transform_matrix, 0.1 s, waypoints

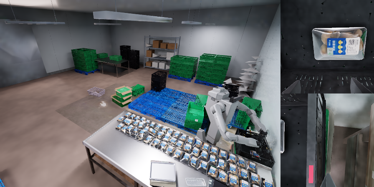R 638 43 108, 35 30 -89, 55 -83 -6, 0. L 520 243 119, 1 -7 -100, -52 85 -6, 53. Base. Camera 962 -2042 1727, -79 42 -45, 47 88 0
right matrix: 0.757 0.553 0.349 0.638 0.469 -0.831 0.298 0.043 0.455 -0.062 -0.888 0.108; gripper: 0.000
left matrix: -0.853 -0.522 0.008 0.520 -0.522 0.850 -0.068 0.243 0.028 -0.062 -0.998 0.119; gripper: 0.053
base: 0.000 0.000 0.000

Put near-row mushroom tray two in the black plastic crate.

right matrix: 0.763 0.544 0.350 0.641 0.464 -0.837 0.291 0.007 0.451 -0.060 -0.890 0.108
left matrix: -0.853 -0.522 0.022 0.530 -0.522 0.850 -0.066 0.209 0.016 -0.068 -0.998 0.114; gripper: 0.054
base: 0.000 0.000 0.001
